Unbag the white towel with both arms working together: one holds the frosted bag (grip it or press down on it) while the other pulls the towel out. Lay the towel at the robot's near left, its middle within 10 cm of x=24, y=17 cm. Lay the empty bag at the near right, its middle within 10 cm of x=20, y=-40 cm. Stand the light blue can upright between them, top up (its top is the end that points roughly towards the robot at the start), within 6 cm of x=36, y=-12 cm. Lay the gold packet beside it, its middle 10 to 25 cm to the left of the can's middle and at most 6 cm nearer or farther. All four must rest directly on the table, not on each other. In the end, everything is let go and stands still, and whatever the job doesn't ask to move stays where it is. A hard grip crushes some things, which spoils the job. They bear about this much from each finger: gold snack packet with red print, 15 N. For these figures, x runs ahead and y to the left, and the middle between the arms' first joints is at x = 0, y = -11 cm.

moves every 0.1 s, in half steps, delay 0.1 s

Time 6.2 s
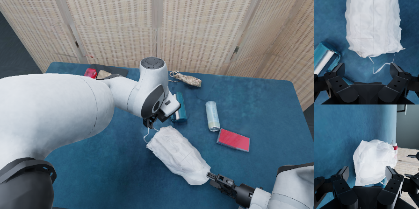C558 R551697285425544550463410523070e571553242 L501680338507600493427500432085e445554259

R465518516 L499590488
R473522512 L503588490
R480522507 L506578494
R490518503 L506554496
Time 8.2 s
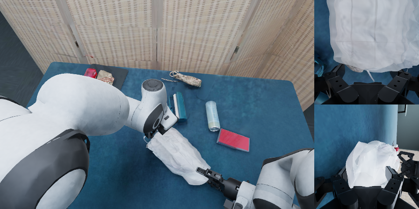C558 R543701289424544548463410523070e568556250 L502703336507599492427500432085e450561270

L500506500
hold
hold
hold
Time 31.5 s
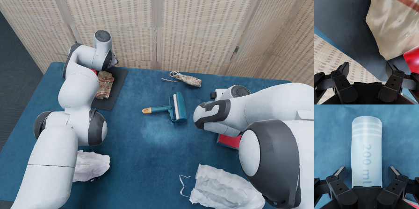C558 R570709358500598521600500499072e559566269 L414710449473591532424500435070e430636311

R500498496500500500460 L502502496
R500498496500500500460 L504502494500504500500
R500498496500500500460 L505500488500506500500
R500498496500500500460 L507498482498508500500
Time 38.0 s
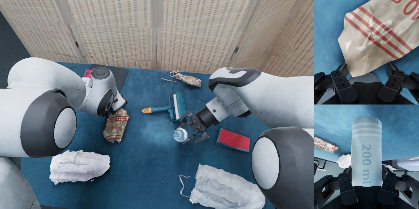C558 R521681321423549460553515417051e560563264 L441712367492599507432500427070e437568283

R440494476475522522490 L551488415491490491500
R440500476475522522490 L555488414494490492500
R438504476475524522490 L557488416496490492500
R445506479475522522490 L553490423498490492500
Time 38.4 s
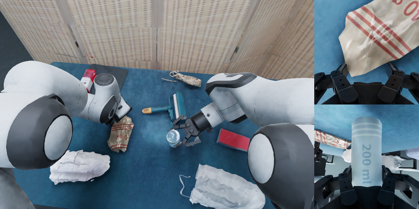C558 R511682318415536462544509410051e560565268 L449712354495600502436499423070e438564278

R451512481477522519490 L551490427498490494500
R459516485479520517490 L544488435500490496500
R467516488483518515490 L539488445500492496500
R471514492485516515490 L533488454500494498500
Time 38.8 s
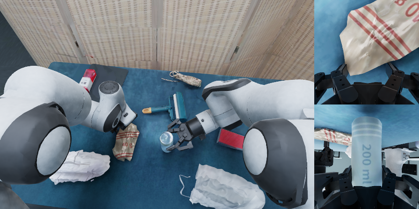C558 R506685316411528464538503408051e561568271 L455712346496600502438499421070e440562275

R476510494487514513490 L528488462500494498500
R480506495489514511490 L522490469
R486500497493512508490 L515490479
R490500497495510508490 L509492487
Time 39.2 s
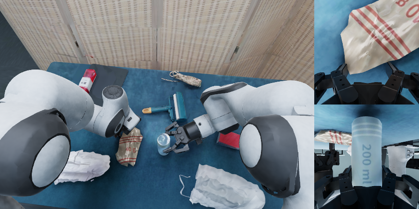C558 R503688315409524466535500406051e561571273 L459711342496600501440499420070e441560273

R492502499496508506490 L505492492
R492506499496508506490 L504492496
R492510499498508506490 L504492496
R492512501498508506490 L504492496
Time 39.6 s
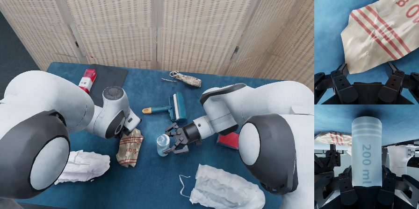C558 R503689315409523466534499406051e561572275 L459711341496600502440499420070e441560272

R494508502500508506490 L504492496
R494504504500506506490 L504494496
R494500506502506506490 L504498496
R494498506502506504490
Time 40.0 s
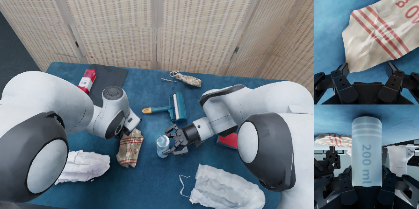C558 R503690314408522466534498406051e561572275 L459710341497600502440500420070e441559271

R494498506502506504490
R494498504502506504490
R496500504502506504490
hold
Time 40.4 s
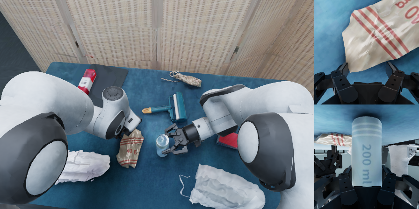C558 R502690315408521468533499405051e562573275 L459710341497600502441500420070e441559271

hold
R500502496
R498500494
R498500494
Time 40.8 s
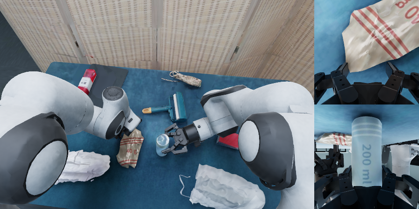C558 R502690315407520469531500405051e562573276 L459710341497600502441500420070e441559271

R500500496
hold
hold
hold
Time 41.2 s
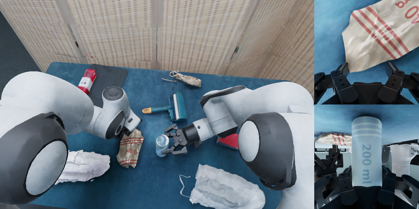C558 R502690315407520469531499405051e562573276 L459710341497600502440500420070e441559271

hold
R502498500502500498529 L487488517
R500498500502500498529 L474476530
R500498500500500500529 L468456536
R500498498500500500522 L468440534
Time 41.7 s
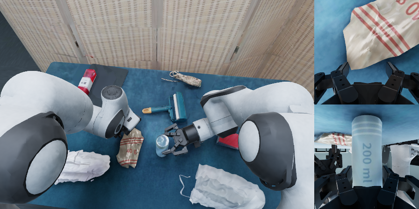C558 R502690315407520469531500405067e562573275 L458709343498600503440501420070e440559270

R528494506500500500513 L473428522
R555490517 L483420511
R563488518 L488432501
R575466519 L490430497
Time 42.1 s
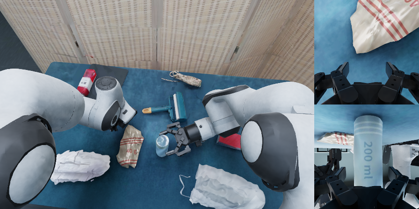C558 R508689317406521472529501404080e564572274 L455699347498600503440501420070e438556265

R579446521498494500500 L488426497
R569418518496492500500 L486420497
R557398514496492500500 L484414499
R537420508494492498500 L486434497
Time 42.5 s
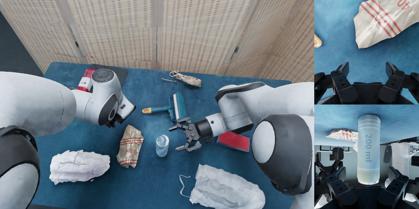C558 R516680320406520473528502404080e566569271 L454691348498600503440501420070e436553260

R520452499494492498500 L488456495
R512480493494492498500 L490478493
R507498488492492499500 L492490493
R507504486492492499500 L492494493
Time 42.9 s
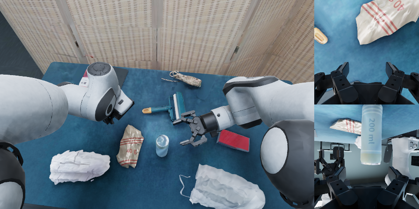C558 R518673322406521473528503404080e566565267 L453686348498600503440501420070e435552256

R507504488492492499500 L494492494
R505502492494494500500 L498492498
R504504498496496500500 L500492500
R502504502 L502494502
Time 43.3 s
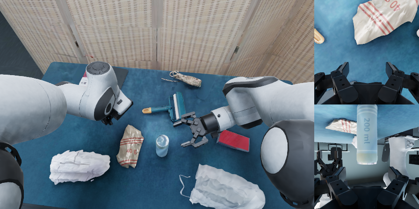C558 R519673320407521470530500405080e566566267 L452686347497600502440500420070e435552255

R500504506
R499504508
R499502508
R500500506
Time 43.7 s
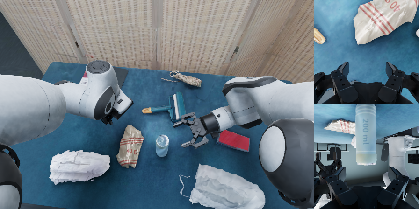C558 R518674320407521470531500405080e566566267 L453685347497600502440500420070e435551255

hold
hold
hold
hold
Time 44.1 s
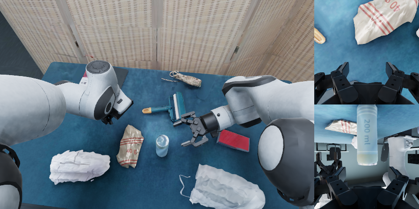C558 R519674321407521469531500405080e566566268 L453685347497600502440500420070e435551255

hold
hold
hold
hold
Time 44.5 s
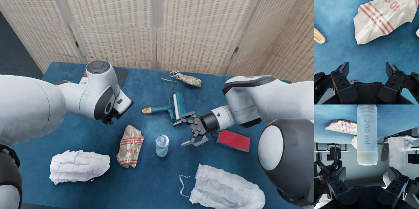C558 R519674321407521469531500405080e566566268 L453685347497600502440500420070e435551255

hold
hold
hold
hold
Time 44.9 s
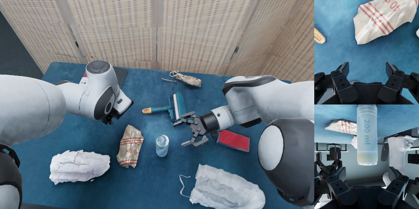C558 R519674321407521469531500405080e566566268 L453685347497600502440500420070e435551255

hold
hold
hold
hold
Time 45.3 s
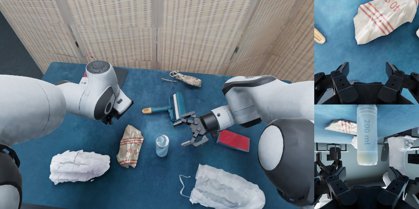C558 R519674321407521469531500405080e566566268 L453685347497600502440500420070e435551255

done
